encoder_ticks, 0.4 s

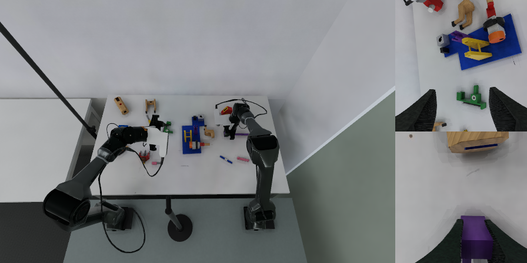R joints 8 127 -92 12 59 -92, 422 -206 22, -1 17 -99, 100 5 -1, 23. L joints -23 77 -59 -29 38 101, 315 96 221, 51 -48 -71, -78 10 -62, 53. Camera -120 -36 980, 50 -1 -87, 0 -100 1
2136,3495,1005,2180,2723,999,23,1787,2919,1380,1716,2481,3199,53

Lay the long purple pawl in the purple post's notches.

2136,3455,971,2193,2794,1040,0,1616,2904,1341,1984,2517,3010,43
